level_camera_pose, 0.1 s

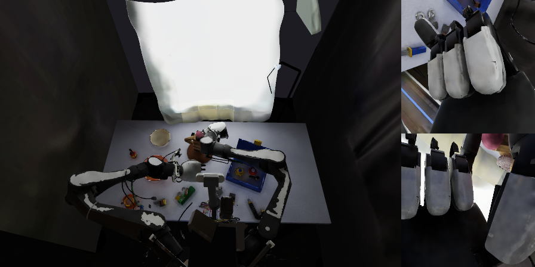R 70 1064 607, -16 99 4, -31 -1 -95, 34, tips 33 104 75, 35 45 80, 22 77 10, 38 76 -3, 52 74 -17. L -65 1056 439, 0 100 0, 100 0 -6, 33, tips 32 -97 74, 33 -38 77, 21 -71 12, 36 -70 -1, 51 -70 -13. Camera 1200, -1 85 53, 100 2 0
R518766402484599504469499405034t500500500i500500500m500500500r500500500l500500500 L484764360500600500600500494033t500500500i500500500m500500500r500500500l500500500

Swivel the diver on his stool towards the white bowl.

R517766402485599504469500405000t500496499i500504499 L484764360500600500600500494038t500501500
